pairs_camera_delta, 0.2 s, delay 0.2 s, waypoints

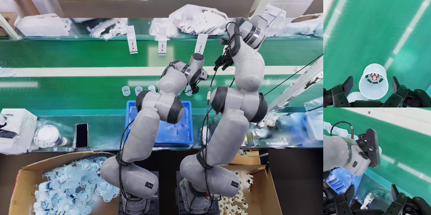R 358 -238 1179, -40 58 71, 82 -12 56, 78. L 210 -135 1403, 0 46 89, 52 76 -39, 81. Camera 1220, 1 -46 -89

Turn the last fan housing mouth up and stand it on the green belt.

R: position x=+1 y=+0 z=+1 rotation rx=-0.1 ry=-0.1 rz=+0.2 grip=+1 | L: position x=+3 y=-4 z=+2 rotation rx=+0.3 ry=+0.1 rz=-0.3 grip=+3
